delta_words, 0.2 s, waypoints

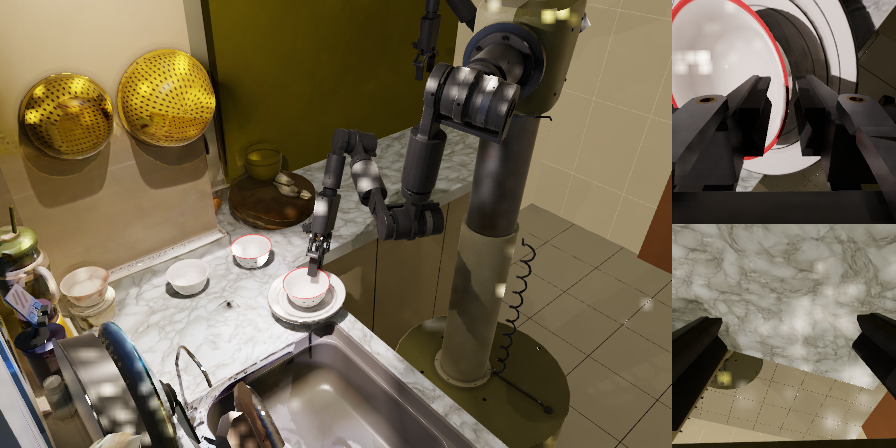R 307 631 1829, -2 100 1, 52 0 85, 78. L -55 885 1086, -19 91 -36, 31 41 86, 16. Base. Head 51 50. Camera 963, 0 56 83, 100 0 0

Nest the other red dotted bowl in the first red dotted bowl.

R right 0 tipaway 0 L right 1 down 1 near 2 tipaway 0 open 5 B500500500 E499500
